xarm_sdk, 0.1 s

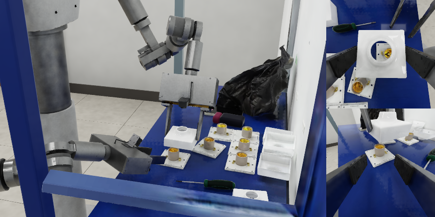R 375 -83 48, 51 75 -42, 83 -55 1, 54. L 440 -9 90, -2 -50 -87, -100 7 -1, 86. Camera 635 -953 604, -24 88 -41, 97 26 0
right.set_servo_cartesian([374.9, -82.8, 48.4, 178.6, -65.3, 57.7])
right.set_gripper_position(487)
left.set_servo_cartesian([439.8, -8.8, 90.1, -179.1, -29.8, -94.2])
left.set_gripper_position(774)

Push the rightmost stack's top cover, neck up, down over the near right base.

right.set_servo_cartesian([374.1, -82.1, 46.0, 179.7, -65.4, 57.0])
right.set_gripper_position(488)
left.set_servo_cartesian([439.6, -8.9, 90.1, -179.1, -29.8, -94.2])
left.set_gripper_position(634)
